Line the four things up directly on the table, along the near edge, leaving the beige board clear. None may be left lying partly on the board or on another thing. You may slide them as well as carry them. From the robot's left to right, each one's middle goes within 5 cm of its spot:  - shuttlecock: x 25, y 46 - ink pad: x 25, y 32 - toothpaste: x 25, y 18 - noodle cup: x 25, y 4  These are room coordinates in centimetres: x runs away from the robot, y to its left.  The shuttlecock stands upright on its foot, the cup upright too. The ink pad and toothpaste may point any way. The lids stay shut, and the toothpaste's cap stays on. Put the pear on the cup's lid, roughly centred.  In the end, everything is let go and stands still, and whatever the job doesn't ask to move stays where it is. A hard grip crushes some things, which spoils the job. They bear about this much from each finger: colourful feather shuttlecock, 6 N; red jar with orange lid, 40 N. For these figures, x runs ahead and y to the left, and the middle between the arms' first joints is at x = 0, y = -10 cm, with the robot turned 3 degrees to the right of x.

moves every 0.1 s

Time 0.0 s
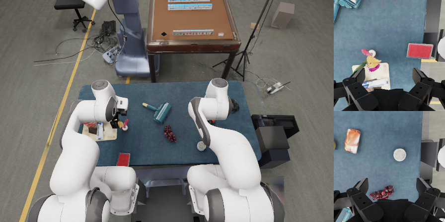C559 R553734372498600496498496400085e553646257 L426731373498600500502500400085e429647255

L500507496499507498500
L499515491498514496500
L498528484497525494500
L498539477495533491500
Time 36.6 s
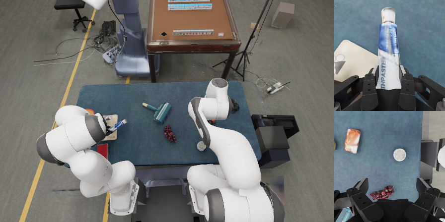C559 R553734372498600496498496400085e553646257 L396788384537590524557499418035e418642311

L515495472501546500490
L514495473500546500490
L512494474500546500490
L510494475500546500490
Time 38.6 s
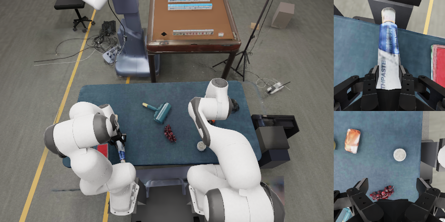C559 R553734372498600496498496400085e553646257 L416797356514590458404503473035e423642316

L495506499499503502490
L495503500500503502490
L495502501500503502490
L495502501500503502490
L495502501500503502490
L495502501500503502490
L495502501500503502490
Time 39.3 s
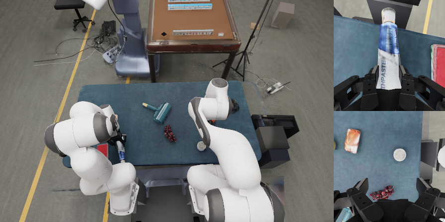C559 R553734372498600496498496400085e553646257 L415797356513590458403502475035e422643316

L496502500500502502490
L497502500
L498502500
L498502500
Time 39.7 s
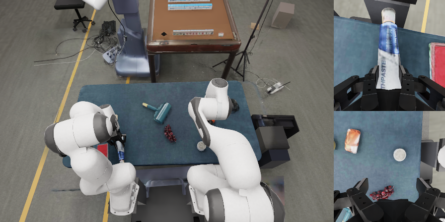C559 R553734372498600496498496400085e553646257 L415797356512590458403502477035e422643316

L499502500
L499501499
hold
hold
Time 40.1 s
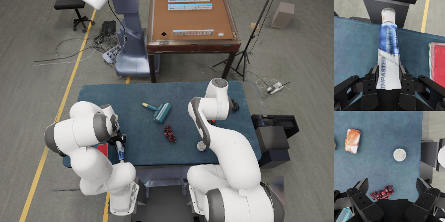C559 R553734372498600496498496400085e553646257 L414798356511590458403501477035e422643317

hold
L501502501500503501490
L503503501500506501490
L506505502500510501490
L508507502500513500490
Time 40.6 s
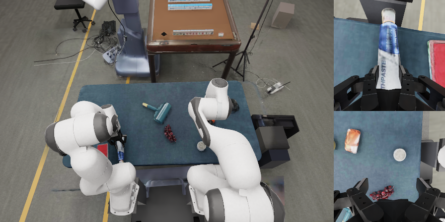C559 R553734372498600496498496400085e553646257 L415798356508590457401500483035e422643317

L508508502499512500490
L508509502499510499490
L506510502499507499490
L503511502500505499490
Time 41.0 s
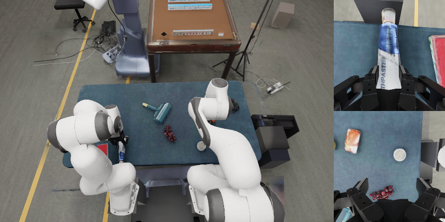C559 R553734372498600496498496400085e553646257 L416801356504590456400500491035e423644320

L502511502500503499490
L501508502
L501504502
L500502503500502499530
